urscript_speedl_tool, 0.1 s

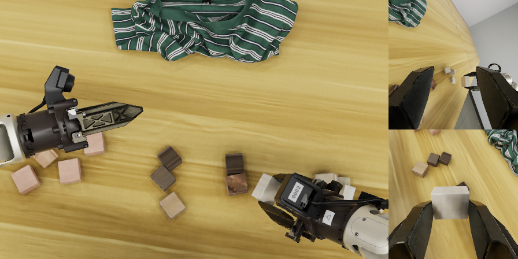R 102 652 137, -60 67 45, 49 -13 86, 33. L -81 600 232, 94 16 31, 28 -88 -39, 45. Camera 774, 0 95 32, 100 0 0

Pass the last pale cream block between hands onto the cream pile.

speedl(in_tool([-0.076, 0.015, -0.007, 0.10, -0.69, 0.08]), a=5) # right
rq_move(255) # right
speedl(in_tool([0.077, -0.040, -0.035, 0.25, 0.36, 0.19]), a=5) # left
rq_move(110) # left
